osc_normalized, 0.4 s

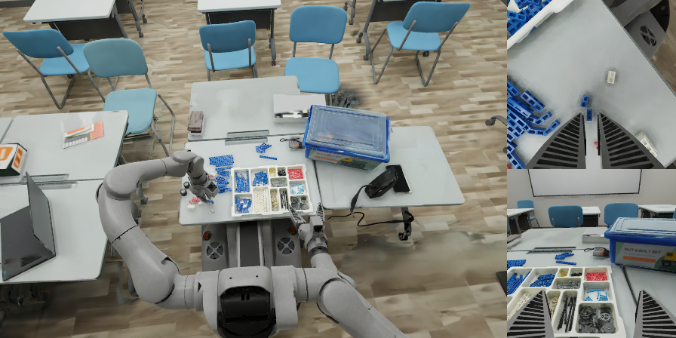R 362 -249 158, 93 2 -37, 2 -100 -3, 119. L 491 196 24, -1 -1 -100, -77 64 0, 17. Camera -129 -33 1271, 53 -1 -85, -5 -100 -3

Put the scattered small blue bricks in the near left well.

[0.000, 0.000, 0.000, 0.000, 0.000, 0.000, -0.98, -0.002, -0.002, -0.042, 0.000, 0.000, 0.000, 0.72]
